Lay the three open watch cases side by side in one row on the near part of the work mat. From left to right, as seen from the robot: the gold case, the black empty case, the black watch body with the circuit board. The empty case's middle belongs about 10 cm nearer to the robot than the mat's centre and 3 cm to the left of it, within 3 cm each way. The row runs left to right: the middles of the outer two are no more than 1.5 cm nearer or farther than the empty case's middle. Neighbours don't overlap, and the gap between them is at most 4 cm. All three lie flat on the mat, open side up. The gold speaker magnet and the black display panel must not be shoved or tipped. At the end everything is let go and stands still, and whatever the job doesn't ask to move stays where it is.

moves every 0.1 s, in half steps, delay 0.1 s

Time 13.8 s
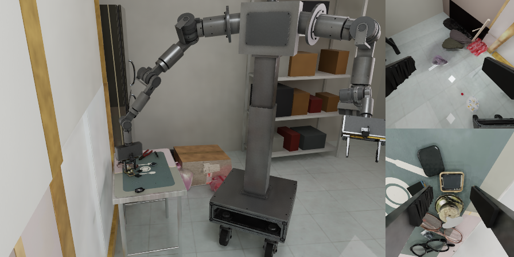C520 R399723667500600500417500444053e439583701 L666623507470570435410502543096e727606619 E500552

R499508498
R500506500
R500506500
R500506500
R500506500
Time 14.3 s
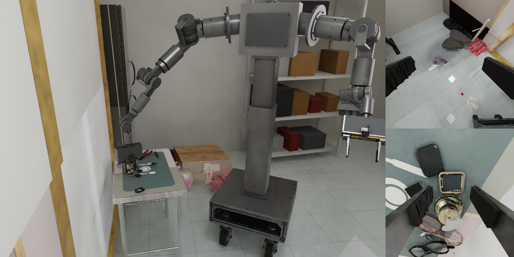C520 R399724666500600500417500445053e439584700 L666623507470569435410502543096e726607618 E500552

R500506500
R499506498
R500506500
R500508500
R500508500
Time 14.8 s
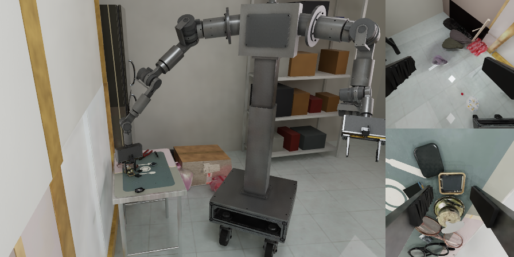C520 R399726666500600500417500445053e440586699 L666623507470569435410502543096e726608617 E500552

R500506500
hold
hold
hold
hold
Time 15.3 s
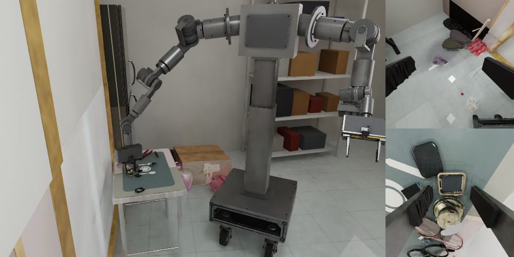C520 R399726666500600500417500444053e441587699 L666623507470569435410502543096e726609617 E500552

hold
hold
hold
hold
hold
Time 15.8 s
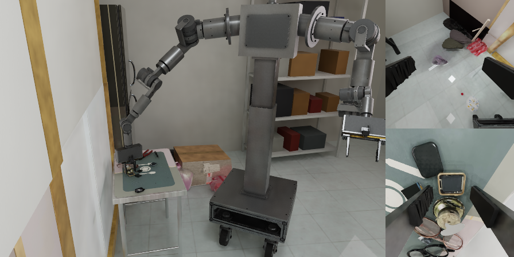C520 R399726666500600500417500444053e441587699 L666623507470570435410502543096e726609617 E500552

hold
R501506502502498499500
R503508501
R500516500
R500522500
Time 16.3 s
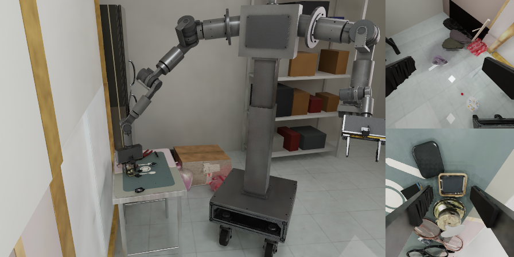C520 R400727667500600501417501444053e441588698 L666623507470570435410502543096e726610616 E500552

R500518500
R500510500
R500506500500498500481 L501496502
R500504500500500500481 L501496502
R499502503500500500493 L500496500
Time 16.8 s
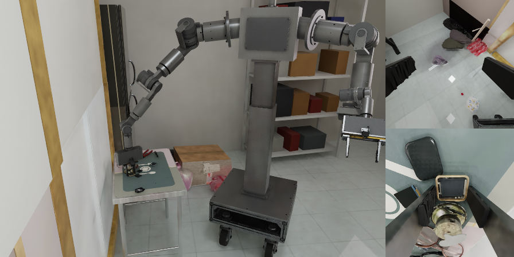C520 R400730666500600500418501443041e441591698 L666624507470569435410502543096e725613615 E500552

R498502501500500500493
R500502500500500500493
R497496499
R496490500
R496480500
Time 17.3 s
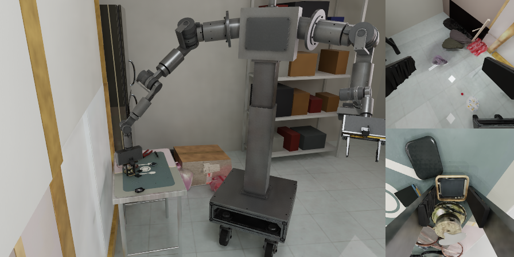C520 R399730666500600501418501443041e441590698 L666623507470569435410502543096e725612615 E500552

R498470501
R500470500
R500470500
R498470501 L501506502
R498468501 L501508502
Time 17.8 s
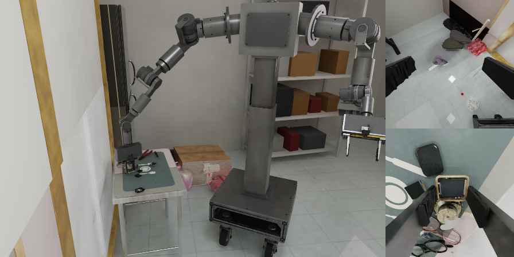C520 R399723666500600500418501443041e441584698 L666622507470569435410502544096e726606618 E500552

R500468500 L500510500
R500478500 L500508500
R500492500 L501510502
L500514500
L500512500
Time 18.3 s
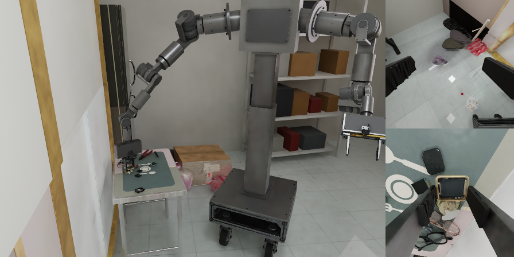C520 R399718666500600500418501443041e440579698 L666622507470570435410502543096e727602620 E500552

L500506500
hold
hold
hold
hold
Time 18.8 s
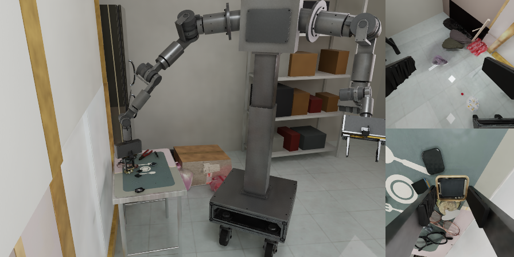C520 R399718666500600500418501443041e440579699 L666623507470569435410502543096e727602620 E500552

hold
hold
hold
hold
hold
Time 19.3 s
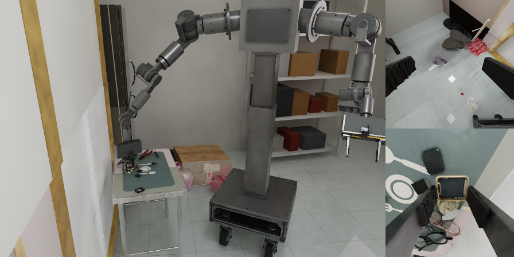C520 R399718666500600500418501443041e440580700 L666623507470569435410502543096e727602620 E500552

Re502502504
R497500499501502502490e503506512
R497502499500504504490e508514521
R502502499501506506504e508520536
R507504501501508506500e514524540
R521504497500508504490e518528547
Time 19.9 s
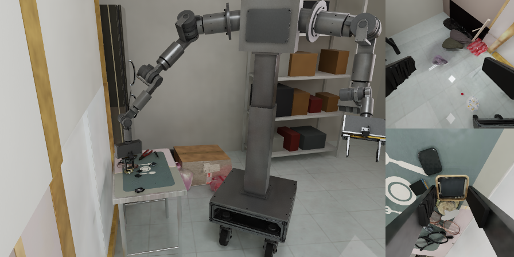C520 R398718665497600501416498446041e442583705 L666623507470569435410502543096e727602621 E500552

R536504501500506504490e519530555
R554506503500506504504e522530562
R573506506498508501500e523528564
R591506511499506498490e520524568
R606506519500506496490e520522568
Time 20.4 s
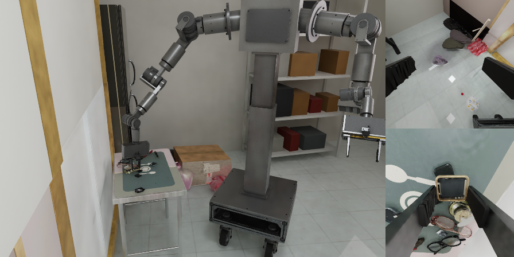C520 R410719665493600500412494453041e447591720 L666623507470569435410502543096e727602621 E500552

R617504525500506496504e521518569
R623502531499506494500e519514569
R624498535500504491490e518510562
R617498538502504490490e516506552
R602496534501502493504e511504543
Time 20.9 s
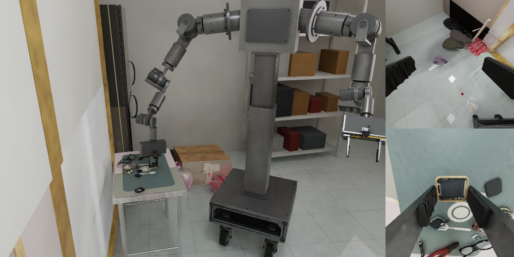C520 R438719671496600499409496459041e452595737 L666623507470569435410502543096e727602621 E500552

R582496528501502493500e509502533
R557498522501502493490e507500519
R533500513e503500507
R523502507503498496504
R520502506
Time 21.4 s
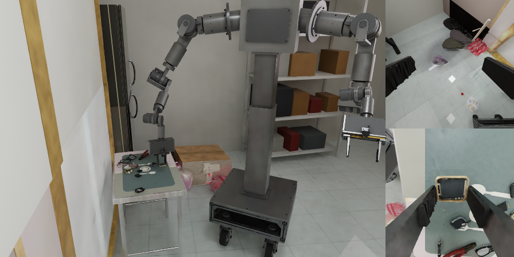C520 R449718675499600499408499461041e453595743 L666623507470569435410502543096e727602621 E500552

R520500506501498497490
R520500506
R521502508501500497504
R515500504
R508498503501500497490
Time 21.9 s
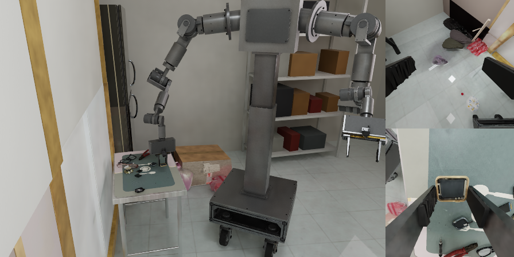C520 R451718676500600500408500460041e453596743 L666623507470569435410502543096e727602621 E500552

R504498500
R502500499500500500504
hold
R501498502500500500490
hold
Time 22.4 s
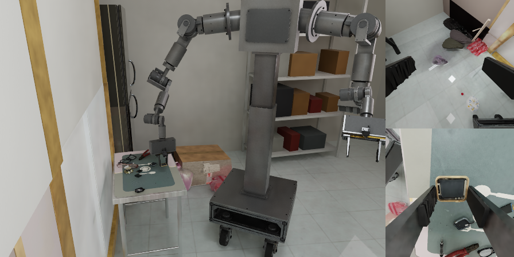C520 R452718676500600500408500460041e453596743 L666623507470569435410502543096e727602621 E500552

R500500500500500500504
hold
R500498500500500500490
hold
R500498500500500500504
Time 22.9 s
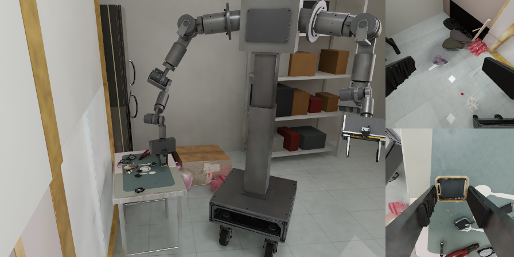C520 R452718676500600500408500460041e453596743 L666623507470569435410502543096e727602621 E500552

hold
R500512500500502500490
R501524502
R503524501500504500504
R503524501
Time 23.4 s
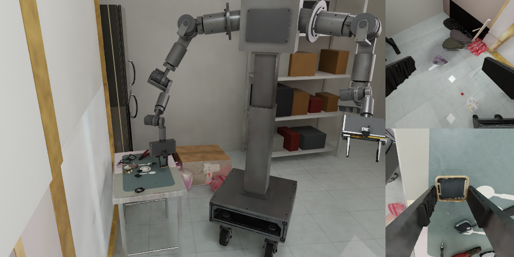C520 R452721676500600500408500462041e455596742 L666623507470569435410502543096e727602621 E500552

R503526501500504500490
R503522501
R502518499500502500504
R502518499
R502512499500500500490
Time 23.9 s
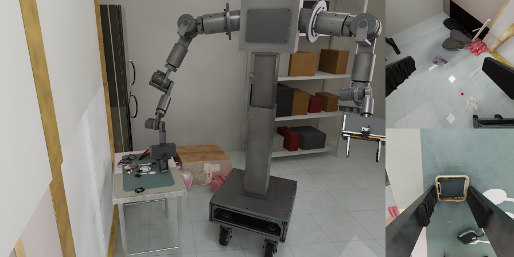C520 R452728677500600500406500465041e458598738 L666623507470569435410502543096e727602621 E500552

R502506499
R502504499500500500504
hold
R502500499499498498514
R500500500500498500508
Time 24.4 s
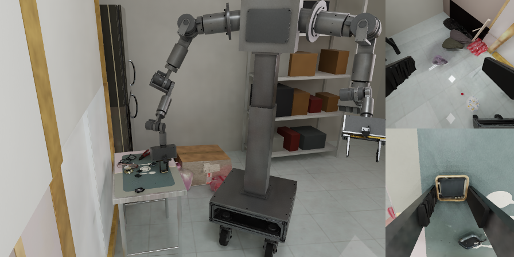C520 R452730677500600500406500465045e459598737 L666623507470569435410502543096e727602621 E500552

R500498500
hold
hold
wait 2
R500488500
R500476500
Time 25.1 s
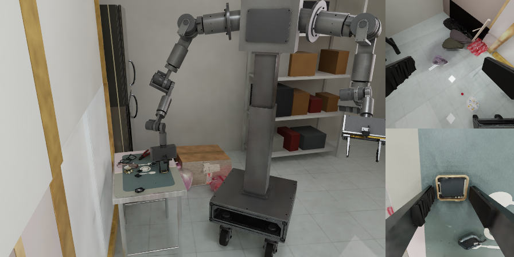C520 R452729676500600500407500464049e459598737 L666623507470569435410502543096e727602621 E500552

R498474501500516500500
R498474501500532500500
R498484501500518500500
R498482501500518500500
R500474500500530500500
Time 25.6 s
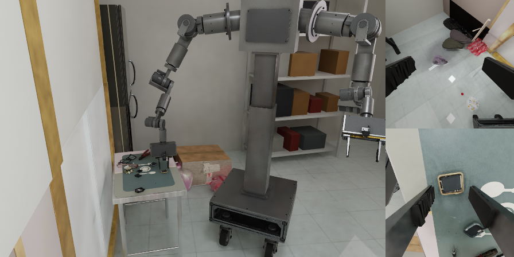C520 R452723676500600500402500480049e457597741 L666623507470569435410502543096e727602621 E500552

R498484501500518500500
R498484501500520500500
R500474500500532500500
R500482500500518500500
R498496501
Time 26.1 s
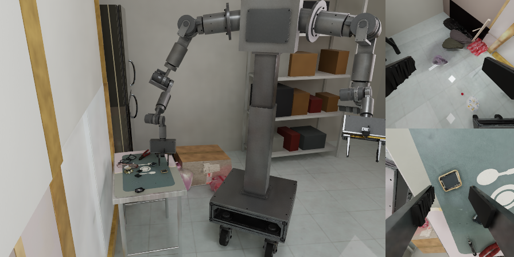C520 R452718676500600500400500504049e457597745 L666623507470569435410502543096e728602621 E500552

hold
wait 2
R478512528499518498500e493494514
R423540591501554497500e483486543
R378550640502578499500e474478558
R394534619501564502500e476480548
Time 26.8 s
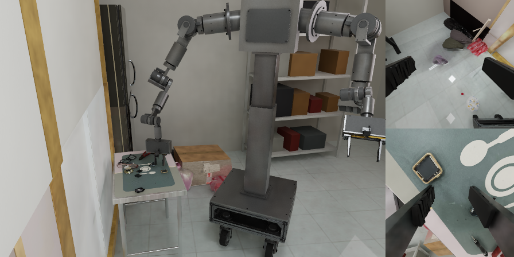C520 R441723688501600499405502532049e455595749 L667623507470569435410502543096e728602621 E500552

R455512556503526503500e489490520
R492500512
hold
hold
hold
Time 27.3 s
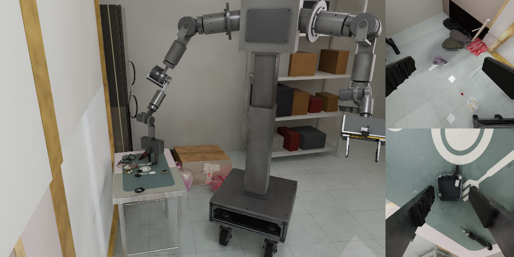C520 R431726701500600500414500551049e453593755 L665623507470569435410502544096e727602620 E500552

R502502495497496499500
R502504490497494499500
R502510495
R501516497
R500510500
R502506499
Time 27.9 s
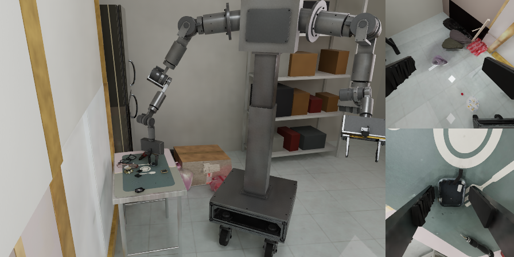C520 R431729700500600499413501549049e454594753 L665623507470569435410502544096e727602620 E500552

R502506499
R500502500500500500481
R500500500500500500481
R500498500500500500492
R500498500500500500493
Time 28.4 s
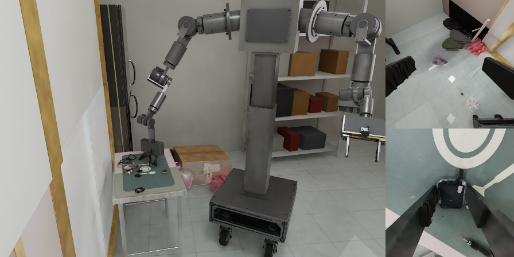C520 R431730700500600499413501549038e454594752 L665623507470569435410502544096e727602620 E500552

R500500500500500500493
R500488500
R500474500
R498474501500516500490
R498476501500534500490
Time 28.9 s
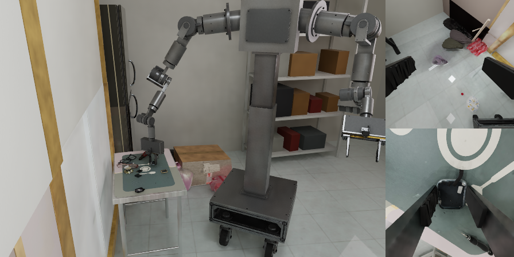C520 R432727699501600499414501551038e453593754 L666623507470569435410502543096e727602620 E500552

R500476500500538500490
R501476502500536500490
R499486503500520500490
hold
hold
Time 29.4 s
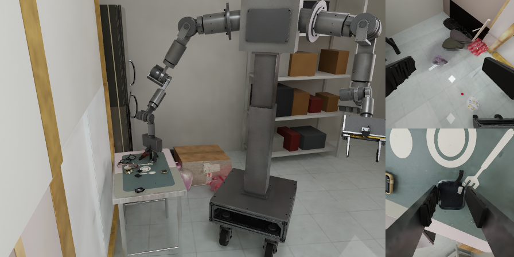C520 R432722699500600499430501572038e453593758 L666623507470569435410502543096e727602621 E500552

hold
R510502493500506500490
R520504486500514500490
R524506485500516500490
R524506485500516500490
R515502491500512500490
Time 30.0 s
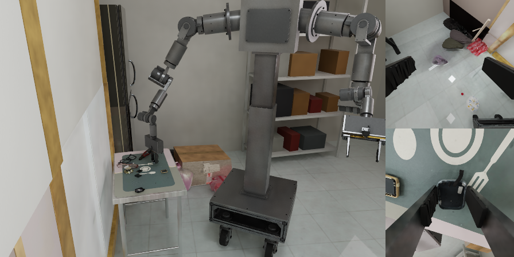C520 R436724697500600499439500580038e456594756 L666623507470569435410502543096e727602621 E500552

R515502491500510500490
R520506486500514500490
R524506485500516500490
R524504485500518500490
R515502491500512500490
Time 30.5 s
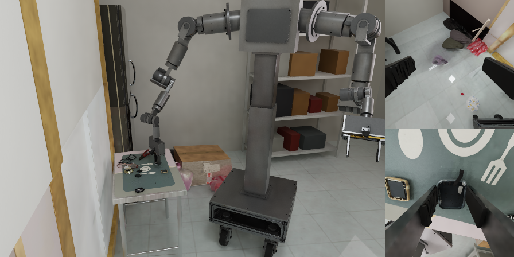C520 R440725694500600500450500586038e459596754 L666623507470569435410502543096e727602621 E500552

R517504490500510500490
R522506485500514500490
R524506485499516498490
R524504485499516498490
R515502491500510500490
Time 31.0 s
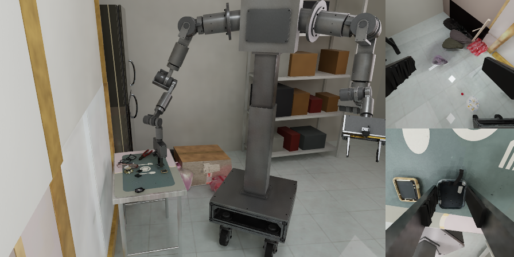C520 R446726691500600500462500592038e463598751 L666623507470569435410502543096e727602621 E500552

R505510496
R502516499
R502512499
R502508499
hold
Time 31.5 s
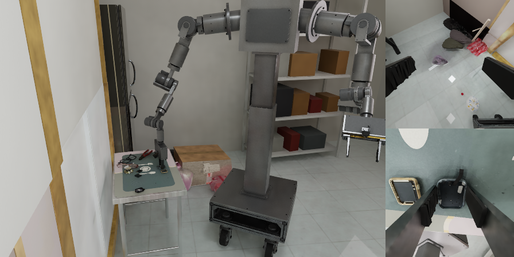C520 R447729690500600500465500594038e465599748 L666623507470569435410502543096e727602621 E500552

R499500498
R499500498500500500514
R500500500500500500508
hold
hold
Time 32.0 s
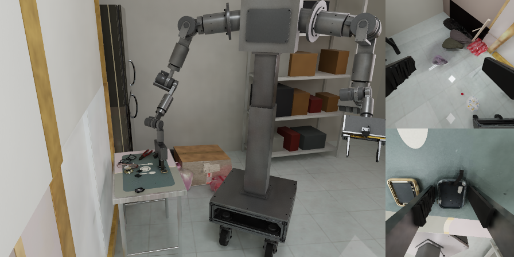C520 R447730690500600500465500594046e465599748 L666623507470569435410502543096e727602621 E500552

hold
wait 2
R500488500
R500476500
R498474501500500500506
R498474501500500500506
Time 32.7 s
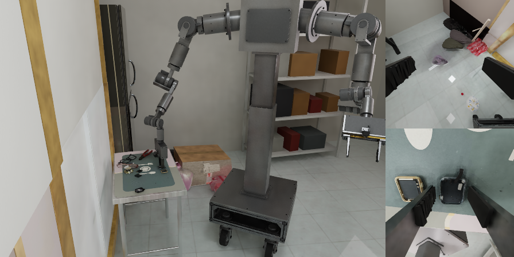C520 R447727690500600500464500593048e464598750 L666623507470569435410502543096e727602621 E500552

R498472501
R498472501
R498472501
R498472501
R498482501
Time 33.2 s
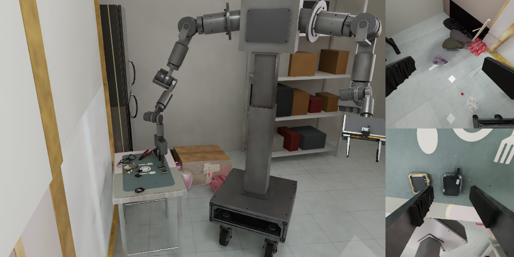C520 R447719690500600500464500593051e463597755 L666623507470569435410502543096e727602621 E500552

R500494500
hold
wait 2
R494500487e500502485
R479502450501496502500e498506448
R463498402499490503500e495510403
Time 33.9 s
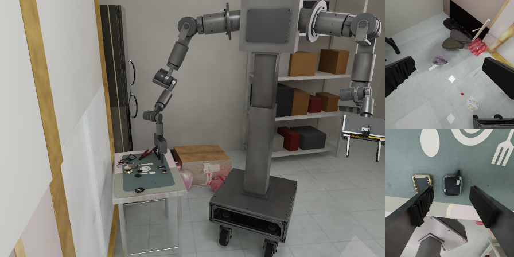C520 R446718688500600500464500593051e462597751 L666623507470569435410502543096e727602620 E500552

R455488362499488503500e490504370
R452474337498486501500e486492343
R454456332497484499500e484476339
R460444340499486498500e482462345
R467438359499486498500e484452364
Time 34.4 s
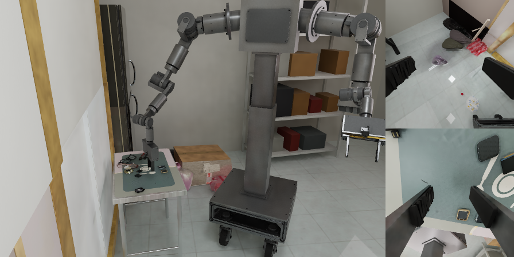C520 R434712651499600501452499588051e459595718 L665623507470569435410502544096e727602620 E500552

R477442389497488499500e487456398
R486462433497494499500e492470442
R495484476e496486478
R500496496
hold
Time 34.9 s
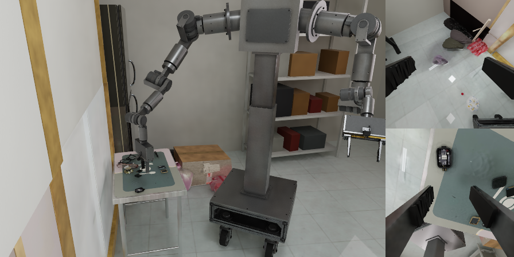C520 R430703630500600500445500584051e457587695 L667623507470569435410502543096e728602621 E500552

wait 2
R495508494
R491518486
R492518484
R491516484
R491516484
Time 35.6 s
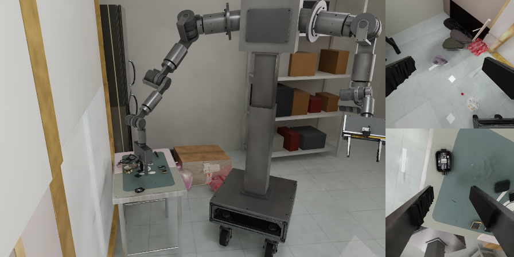C520 R428708628500600500445500584051e456583687 L667623507470569435410502543096e728603621 E500552

R492516482
R490512478e498556514 Le492546477
R492518488e499552516 L499504498e494538483
R496522495e492526497
R497520484 L500492500
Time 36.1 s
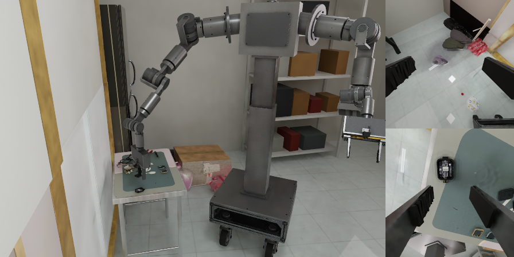C520 R426711624500600500445500583051e455582679 L667624507470569435410502543096e727608619 E500552

R491524484 L500492500
R489524485 L501490502
R491522486 L500490500
R492518488 L500488500
R493516490 L501486502
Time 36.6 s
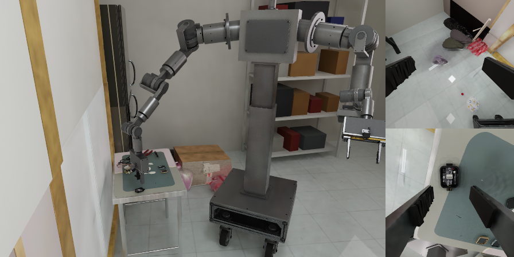C520 R424716620500600500445500584051e453588676 L667625507470569435410502543096e725616614 E500552

R494516492 L501486502
R494516492 L501486502
R495512494 L500488500
R497512497 L500488500
R501510497 L501488502
